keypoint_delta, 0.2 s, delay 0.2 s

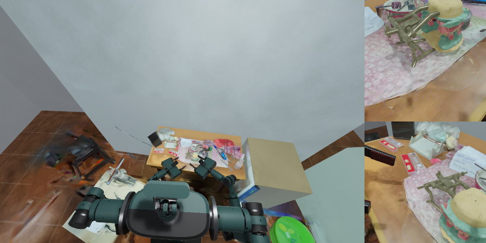R 99 1046 457, -67 33 66, 70 1 71, 86. L -12 1106 468, 73 34 59, 63 0 -78, 86. Camera 1177, 0 78 63, 100 0 0

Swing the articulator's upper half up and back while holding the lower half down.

R507506508500500499499500499 L504506506476501531525501471
